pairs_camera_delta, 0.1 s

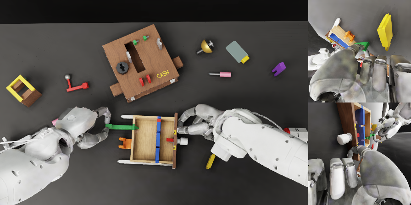R 68 72 1012, -76 41 50, -31 44 -84, 0, tips -42 -88 187, -40 -93 186, -23 -75 100, -5 -78 94, 15 -85 83. L -132 66 1004, 51 18 84, -4 -97 23, 8, tips -37 89 190, -37 103 190, -17 77 102, 2 78 96, 21 80 84. Camera 1026, 0 -23 -97

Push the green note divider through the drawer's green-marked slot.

R: position x=+0 y=+0 z=+0 rotation rx=+0.0 ry=-0.1 rz=+0.0 thumb thumb_x=+0 thumb_y=+0 thumb_z=+0 | L: position x=+4 y=+0 z=+0 rotation rx=+0.0 ry=+0.1 rz=+0.0 grip=-8 thumb thumb_x=+0 thumb_y=+0 thumb_z=+0 index index_x=+0 index_y=+0 index_z=+0 middle middle_x=+0 middle_y=+0 middle_z=+0
